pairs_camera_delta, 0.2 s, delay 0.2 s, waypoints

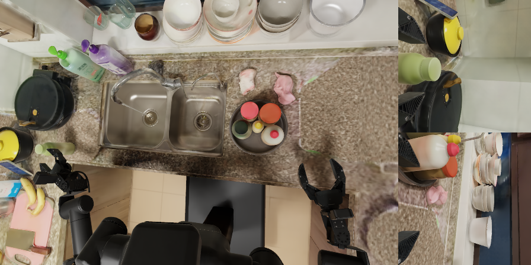R 422 96 766, -11 -93 35, 96 -19 -21, 93. L -722 113 1010, -79 -47 40, 48 -87 -7, 75. Camera 1019, -23 -6 -97

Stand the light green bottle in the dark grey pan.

R: position x=+1 y=-1 z=-1 rotation rx=+0.2 ry=-0.4 rz=-0.7 grip=-1 | L: position x=-30 y=-20 z=+15 rotation rx=-0.3 ry=-0.1 rz=+0.5 grip=-1
